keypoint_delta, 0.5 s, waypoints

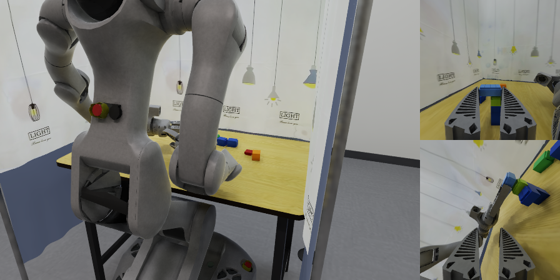R -162 436 1098, -59 -1 80, 31 92 24, 60. L -66 429 1206, 100 0 -5, -5 0 -100, 65. Camera 529, 0 38 93, 100 0 0

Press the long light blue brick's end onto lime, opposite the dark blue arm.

R500500500499496499502504501 L501506500501500539497501460
